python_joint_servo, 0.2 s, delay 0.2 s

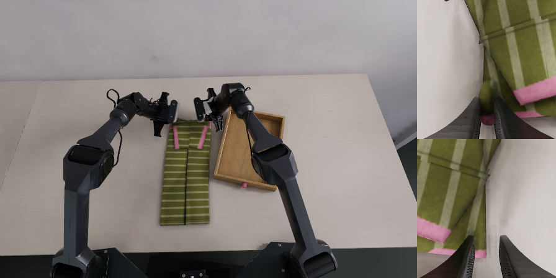R joints 14 154 -140 17 64 -88, 532 -41 25, 19 36 -91, 95 18 27, 24. L joints -13 143 -110 -34 46 114, 526 95 23, 27 -45 -85, -90 20 -39, 12. Camera -13 -45 887, 46 0 -89, -2 -100 -1
right.servo_j([0.244, 2.686, -2.445, 0.297, 1.126, -1.529])
right.gripper.move(0.024)
left.servo_j([-0.235, 2.491, -1.919, -0.591, 0.810, 1.996])
left.gripper.move(0.012)

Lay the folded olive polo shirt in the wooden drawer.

right.servo_j([0.252, 2.710, -2.461, 0.274, 1.125, -1.513])
right.gripper.move(0.000)
left.servo_j([-0.235, 2.491, -1.919, -0.591, 0.810, 1.997])
left.gripper.move(0.000)
